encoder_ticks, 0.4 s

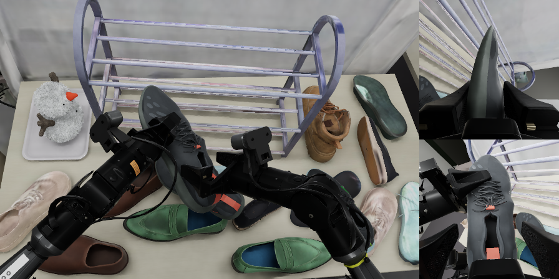R joints 31 68 -82 23 54 10, 246 -54 423, 50 70 -51, 46 -71 -53, 99. L joints -44 81 -81 20 30 -89, 334 21 417, 77 -50 -38, 9 -51 86, 46. Camera -3 6 1046, 43 -10 -90, -5 -99 9
2397,2822,1118,2310,2661,2160,99,1547,2975,1122,2270,2391,1041,46

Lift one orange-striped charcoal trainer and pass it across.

2305,2764,1091,2328,2745,2139,100,1546,3005,1039,2253,2486,1068,0
